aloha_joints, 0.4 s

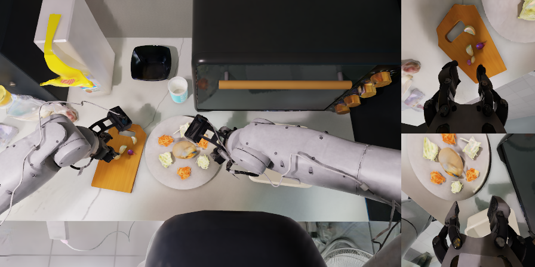R joints -123 72 131 -116 38 7 33, 382 -40 124, 25 27 -93, 85 -52 8, 69. L joints -15 -17 13 -116 4 -6 -72, 378 298 85, 16 -8 -98, -74 -67 -6, 40. Camera 188 14 877, 29 0 -96, 1 -100 0
[-0.266, -0.294, 0.228, -2.024, 0.077, -0.101, -1.252, 0.33, -2.143, 1.253, 2.289, -2.017, 0.657, 0.124, 0.577, 0.57]

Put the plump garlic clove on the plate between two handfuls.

[-0.235, -0.411, 0.242, -1.913, 0.019, -0.113, -1.273, 0.32, -1.953, 1.033, 2.108, -2.152, 0.672, 0.132, 0.776, 0.58]
